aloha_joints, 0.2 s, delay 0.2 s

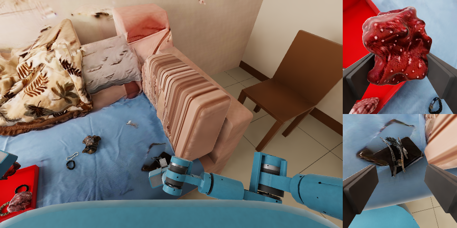R joints -59 100 16 -85 -5 88 56, 395 18 111, 58 10 -81, 31 -94 10, 58. L joints -77 -56 87 -107 -13 77 -81, 389 751 99, 31 32 -90, 92 -34 20, 59. Torso joints 115. Base. Camera 60 -1 859, 68 -2 -74, -1 -100 1
[-1.344, -0.974, 1.510, -1.865, -0.226, 1.343, -1.413, 0.82, -1.029, 1.750, 0.278, -1.480, -0.093, 1.534, 0.970, 0.81, 0.115, 0.000, 0.000, 0.000]

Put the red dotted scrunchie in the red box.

[-1.251, -0.974, 1.340, -1.714, -0.279, 1.177, -1.325, 0.26, -1.029, 1.750, 0.278, -1.481, -0.093, 1.534, 0.970, 0.81, 0.115, 0.000, 0.000, 0.003]
